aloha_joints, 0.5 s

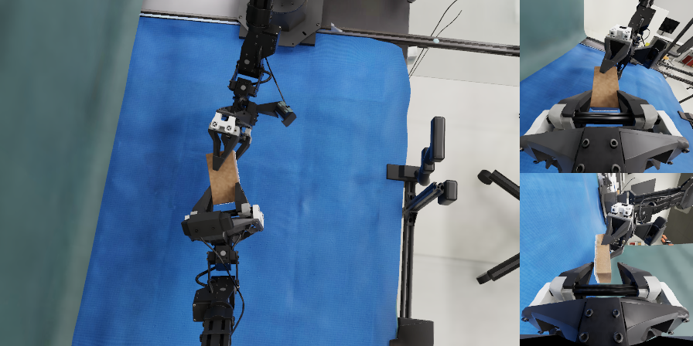R joints -10 10 53 1 -48 -84, 76 -27 123, 15 96 -25, 18 22 96, 54. L joints 9 8 52 0 -50 -14, 65 24 117, 14 -95 -29, -95 -21 24, 46. Camera -36 287 1166, 3 -28 -96, -99 -12 0
[0.157, 0.137, 0.913, 0.004, -0.868, -0.253, 0.67, -0.166, 0.174, 0.922, 0.009, -0.845, -1.461, 0.79]

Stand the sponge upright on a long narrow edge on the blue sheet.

[0.153, 0.138, 0.914, -0.005, -0.868, -0.249, 0.00, -0.164, 0.180, 0.924, 0.005, -0.851, -1.469, 0.00]
